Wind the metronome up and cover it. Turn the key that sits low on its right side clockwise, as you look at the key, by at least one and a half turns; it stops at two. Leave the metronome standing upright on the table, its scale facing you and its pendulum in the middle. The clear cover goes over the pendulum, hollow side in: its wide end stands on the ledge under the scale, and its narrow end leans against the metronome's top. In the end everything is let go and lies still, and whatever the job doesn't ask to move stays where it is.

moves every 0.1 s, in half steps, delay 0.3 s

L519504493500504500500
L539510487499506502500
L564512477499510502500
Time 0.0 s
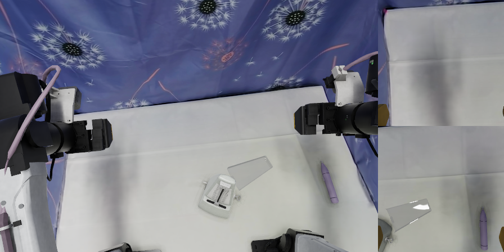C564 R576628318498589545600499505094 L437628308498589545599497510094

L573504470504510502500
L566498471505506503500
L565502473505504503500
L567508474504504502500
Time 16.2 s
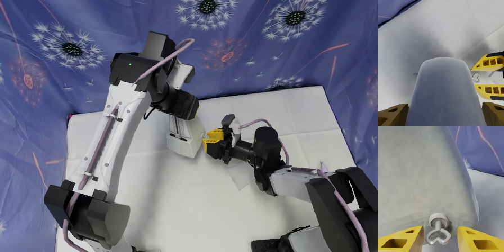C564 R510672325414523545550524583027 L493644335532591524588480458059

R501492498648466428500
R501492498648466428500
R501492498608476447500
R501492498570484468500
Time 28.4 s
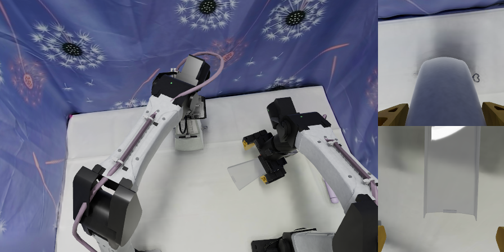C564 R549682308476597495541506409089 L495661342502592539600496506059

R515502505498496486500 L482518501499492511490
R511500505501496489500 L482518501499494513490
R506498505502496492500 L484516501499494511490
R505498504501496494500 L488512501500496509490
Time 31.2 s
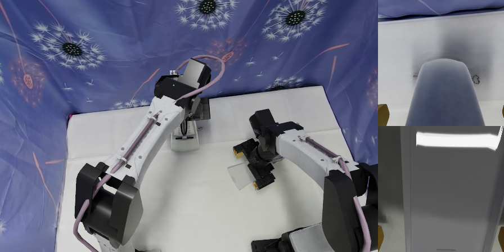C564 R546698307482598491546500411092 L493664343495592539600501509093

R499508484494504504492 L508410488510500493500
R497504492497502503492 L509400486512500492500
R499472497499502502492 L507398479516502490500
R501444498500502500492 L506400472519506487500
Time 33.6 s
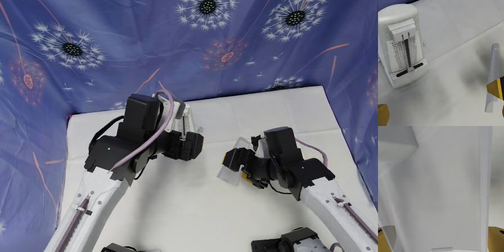C564 R529677302442578524574562475072 L494647316550574545586467460093

R473464492544456520500 L514480469519536473500
R473464492544456520500 L512478468519536473500
R474466490544456520500 L512478468521536474500
R475466488544458520500 L512476468522536473500
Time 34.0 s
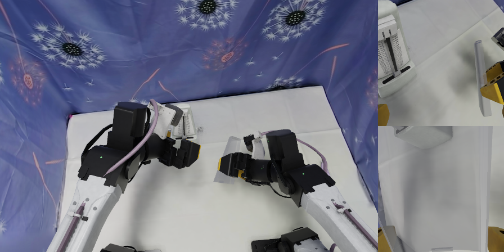C564 R525674301430568524570571502072 L495648313563565542575461447093

R475468488544458520500 L512476468522536473500
R475470488542458519500 L511476467522536473500
R475470488542458519500 L511476467523536473500
R475472486541458521500 L510478469523536473500
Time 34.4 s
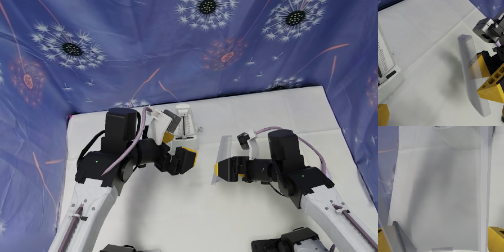C564 R520669301419555521559575530072 L496649310575556536563456436093

R475472486541458521500 L509480471522536471500
R476472485541456521500 L508482473522536471500
R476470485543456522500 L506484472521534470500
R473462487546456524500 L507482470522534471500
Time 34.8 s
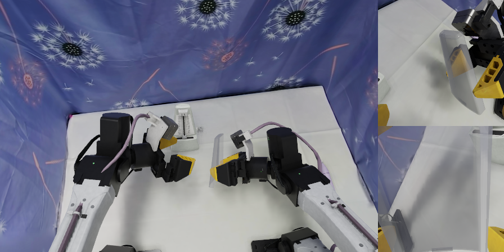C564 R516666300411544514544572554072 L497649307585545528549455425093

R472454494550458525500 L505482471520532472500
R470448497550458525500 L505482476522528473500
R476448500543468522500 L502476486522522477500
R480452500539470520500 L501472487521518479500
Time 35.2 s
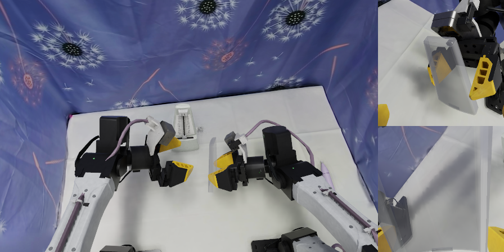C564 R513666297406535502527566570072 L498649303592535517532454417093

R481456498535472519500 L499470493522514481500
R479458502537472519500 L497466501524512480500
R482460501534478518500 L497462505524510482500
R484460501532478517500 L498462508523506484500
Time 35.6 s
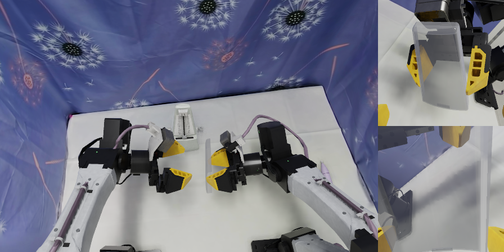C564 R510663296404528493510557581072 L499652299596528507520453414093

R482460501532476517500 L498462510521504488500
R485462504530480516500 L496464509515502487500
R489466506526486514500 L498464510514500489500
R493470506521492512500 L497466512512500488500
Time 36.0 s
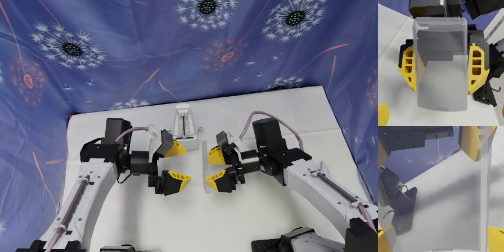C564 R508661295404524485499550587072 L499651298597525504515456411093

R493472506515494511500 L497472505509500491500
R493474506511494510500 L498478504505500494500
R494474504509494509500 L500488500
R496478505508496506500 L500494500
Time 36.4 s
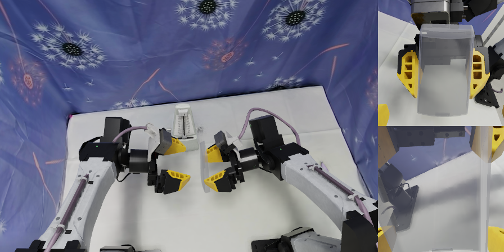C564 R507660295404523482493543590072 L499649299598522505513459410093

R497486503505498504500
R499494502
hold
hold
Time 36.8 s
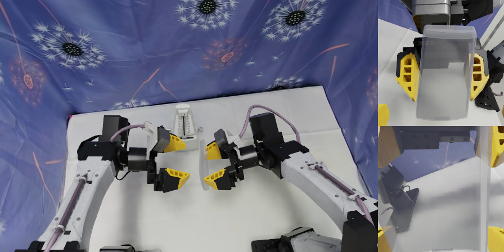C564 R507657295404520481490539592072 L499647300598519505512461409093

hold
hold
hold
hold
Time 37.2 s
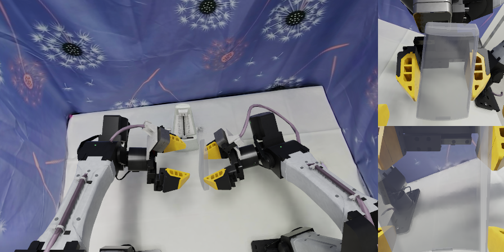C564 R506656295404519481489538592072 L499647300598519505512461409093

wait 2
L515498500506498505500
L532492502511496510500
L548498491500494513500
L558516485481494513500
L554538494473492512495
L549548499472492509495
L529546498472492507492
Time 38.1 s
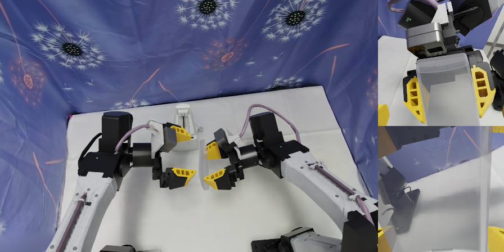C564 R506656295404519481489538592072 L504640301597520509513481403093

L515540496475492506492
L505536498482494505492
L506532496489498506492
L505530494491500505492
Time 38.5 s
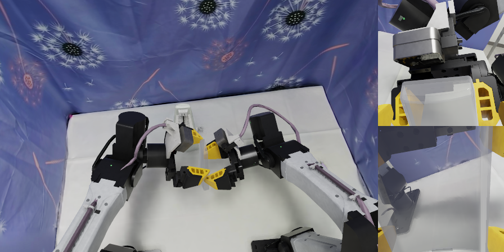C564 R506656295404519481489538592072 L510642302597523510516475404085

L506528492491500505492
L505526494492500503492
L503518497495500502492
L502510501497500501492
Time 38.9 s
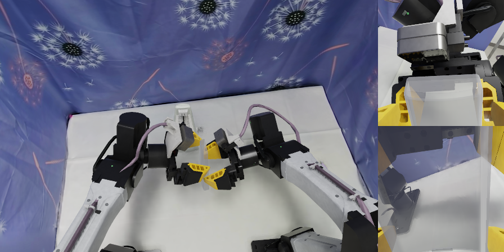C564 R506656296404519481489538592072 L510643302596525511517472405073

L501506503499500502492
L500502500500500500492
L500502500500500500492
L500502500500500500495
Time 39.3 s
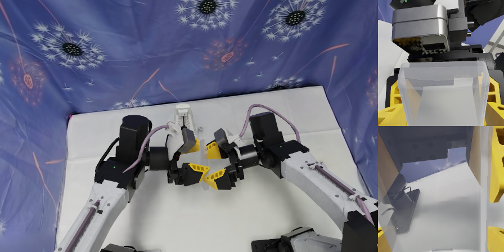C564 R506656296404519481489538592072 L511646301596526510518470406061

L500502500500500500495
R500500500500500500522 L500502500500500500506
R500500500500500500522
R500500500500500500513
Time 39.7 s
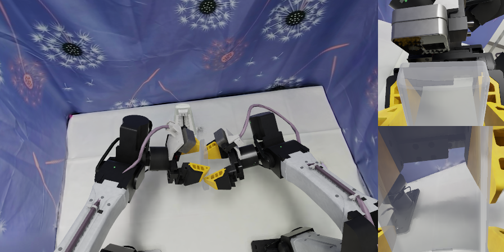C564 R506656296404520481490538592072 L511646301596526510518470406060

L500496500
L500496500
L500496500
R526494505 L500496500
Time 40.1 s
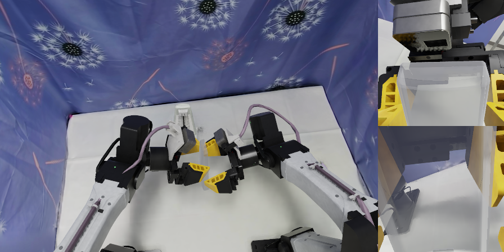C564 R506656296404520481490538592093 L511647301596526510518469407060

R552490511 L500496500
R569490523521508503500 L497500505501490503500
R569492532547512508500 L494502513503480503500
R558498527551522504500 L489510519498466508500
R547508522547530500500 L484510526498454510500
R542514504527536495500 L480512533497446512500
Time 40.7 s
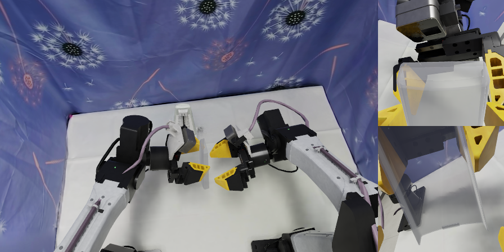C564 R515656297404522483495549587093 L511647302596526512520472406060

R541524493502540492500 L476516537494442513500
R542534495490544493500 L474518541494438513500
R542540500487546494500 L471518544496436514500
R543542502486548496500 L467516547499434513500
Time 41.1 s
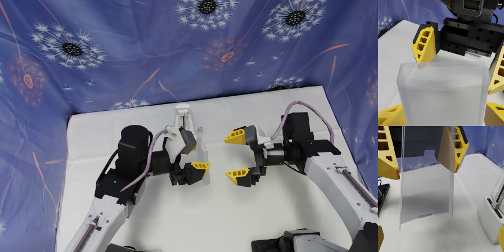C564 R523654303403522506509514599093 L509648304591530530538475411060

R544544505488550497500 L464516549500434513500
R545546508490550498500 L461514550502434514500
R546546510493550497500 L458514549502432514500
R541546510492546498500 L456510548505432513500
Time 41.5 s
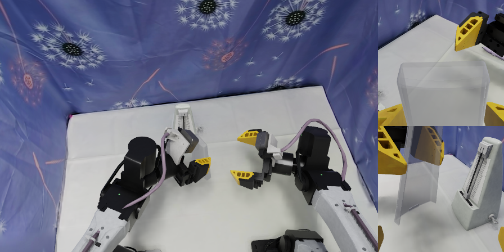C564 R529656305407522529531503595093 L508651308577536552561478424060

R538544509492542498500 L454510547505430513500
R528540506489530499500 L451514548505430513500
R518536504487520500500 L449516547503430512500
R513532501488514501500 L449510547505430513500
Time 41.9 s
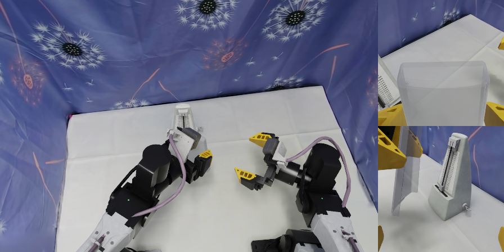C564 R535658307416520550550497586093 L506654313559541570580484442060

R510530498489510499500 L451500544508432512500
R509530495489508499500 L460482539510446507500
R509528495491508500500 L463470536514450502500
R506522496493506501500 L469468534513456501500
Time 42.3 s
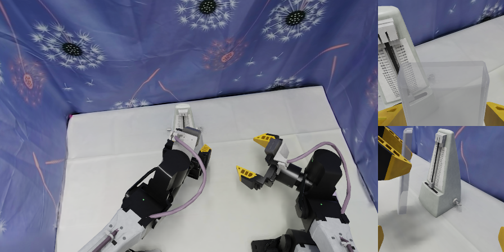C564 R537659308420521556557497582093 L502660317533546582594492467060

R503514497 L474474532512458503500
R502504501 L477472527510464502500
L476476524510464502500
L477476525510464502500
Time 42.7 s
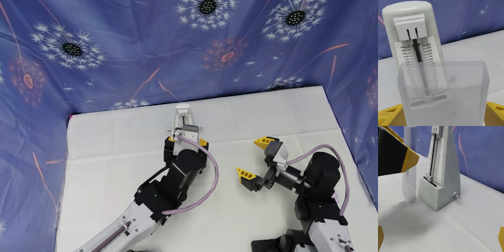C564 R537663308421523557559501581093 L498661321514545588599498486060

L479478521510468502500
L482476516508476502500
L486474511507482499500
L490474511507486499500
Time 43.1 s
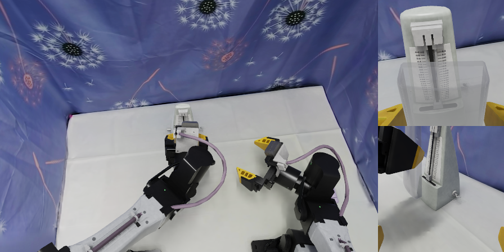C564 R538663308422523558560501580093 L496661324500544590600501499060

L494476508507490499500
L494478508507490499500
L495480506505492498500
L496488505
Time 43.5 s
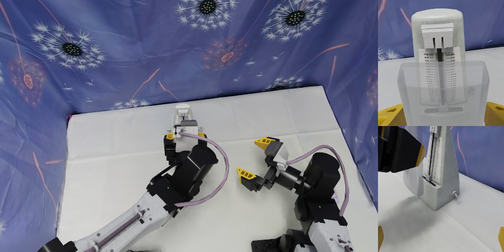C564 R538663308422523558560501580093 L495661324495543590600501505060

L497496501
hold
hold
hold
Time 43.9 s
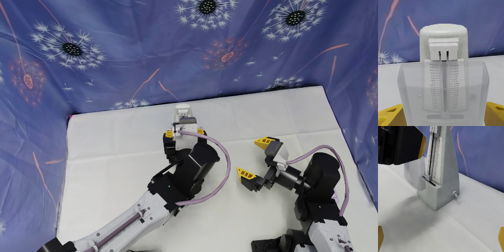C564 R538663308422523558560501580093 L494658325492541591600500509060

hold
L502504519496502500500
L501508536494502499500
L502508534495504497500
L496510533495504497500
L498506532496504498500
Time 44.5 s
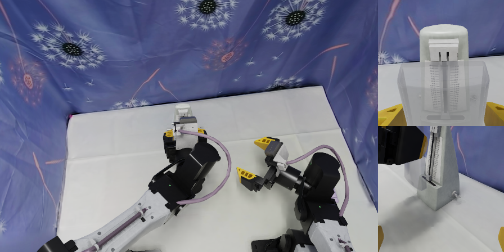C564 R538663308422523558560501580093 L495658326491541591600501509060

L498502532
L500500529499504497500
L497500525
L498498523
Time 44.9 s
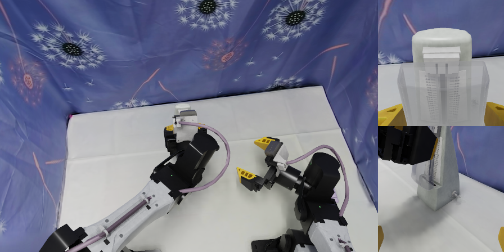C564 R538663308422523558560501580093 L494660331491544589600500510060

L497502521
L499502522
L498504519
L496506514
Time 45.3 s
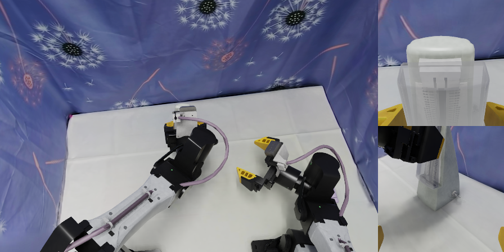C564 R538663308422523558560501580093 L494661334492545589600499509060

L496504509
L495502506
L495502506
L495502506
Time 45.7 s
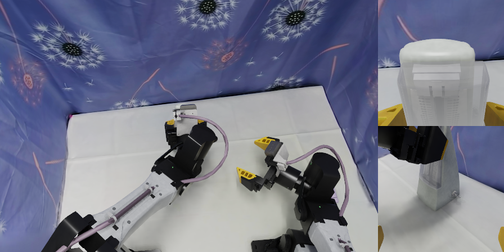C564 R538663308422523558560501580093 L495662336492544589600499509060

L495502506
L495502506
L496504505
L499504502
L498504499
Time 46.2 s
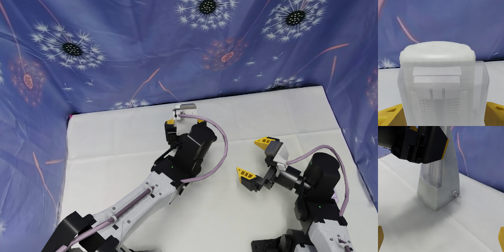C564 R538663308422523558560501580093 L495662336493544589600499509060

L498504499
hold
hold
L498504499
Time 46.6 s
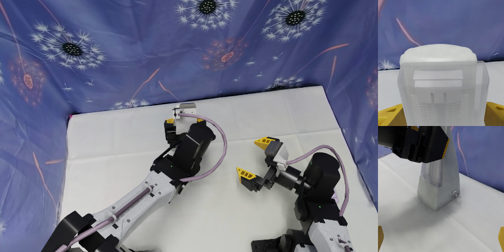C564 R538663308422523558560501580093 L494662337493544589600499508060

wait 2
L499504497
L498504499
L496504498
L495504497
L495506497
L495506497
L497504497
L497502497
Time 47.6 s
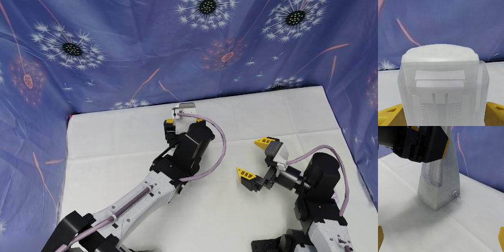C564 R538663308422523558560501580093 L494662337493544589600499508060

L497502497497502501521
L497502497497502501521
L497502497499500502512
L500500496
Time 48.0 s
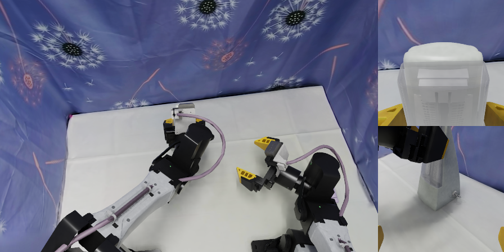C564 R538663308422523558560501580093 L494662337493544589600499508064

hold
L499496497
L500488480
L504478462
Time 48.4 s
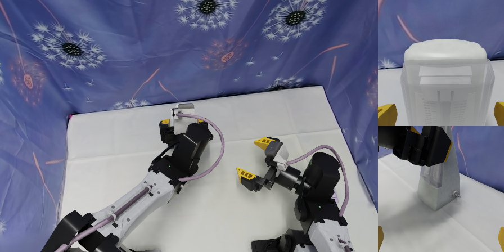C564 R538663308422523558560501580093 L493663337493545589600499508080

L503466451
L507456452507498494500
L504462458507496494500
L503470466505496494500
L502480477504496495500
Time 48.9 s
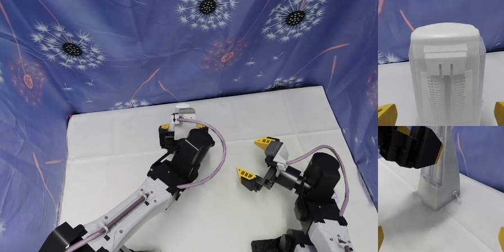C564 R538663308422523558560501580093 L493661331493547588600502506080

L500482480504496495500
L502484481504496495500
L502484481504496495500
L502482481504496495500
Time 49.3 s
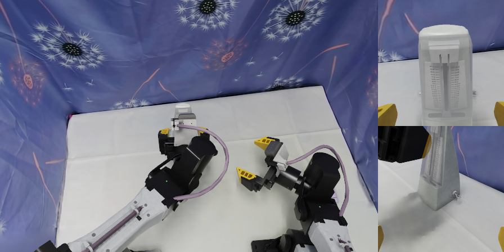C564 R538663308422523558560501580093 L494658326494546589600502506080

L500484480504496495500
L500482480504496495500
L500484487504496495500
L502488492504496495500
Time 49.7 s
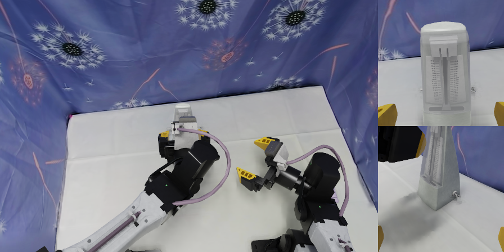C564 R538663308422523558560501580093 L494657323493546589600502507080

L502490496503496495500
L502492496
L502490496
L503488497504498495500
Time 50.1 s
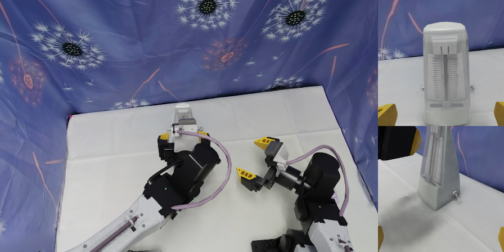C564 R538663308422523558560501580093 L494656322493546589600501507080

L503488499
L502490501
L500494500
L502494501
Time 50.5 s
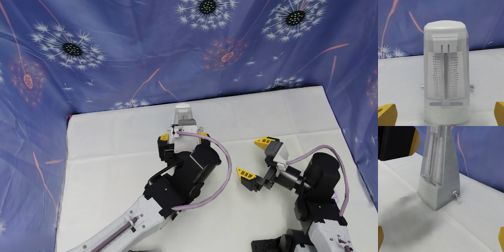C564 R538663308422523558560501580093 L494656321493545589600501508080

L502496501
hold
hold
hold
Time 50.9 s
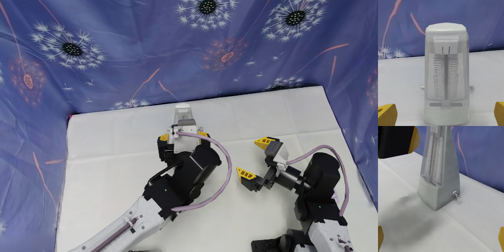C564 R538663308422523558560501580093 L494655321492545589600500508080

hold
hold
hold
hold
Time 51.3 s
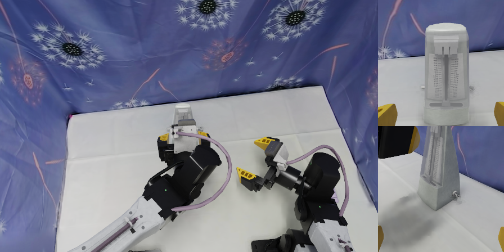C564 R538663308422523558560501580093 L494655321492545589600500508080

hold
hold
hold
hold
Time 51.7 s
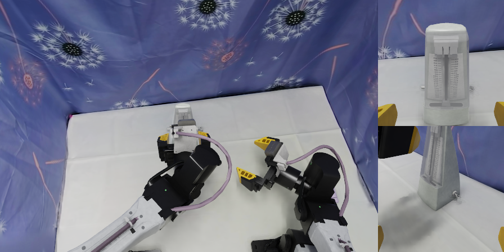C564 R538663308422523558560501580093 L494655321493545589600500508080

hold
hold
hold
hold
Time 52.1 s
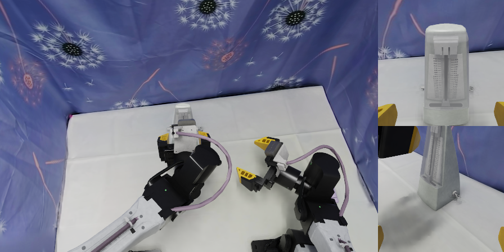C564 R538663308422523558560501580093 L494655321493545589600500508080

done
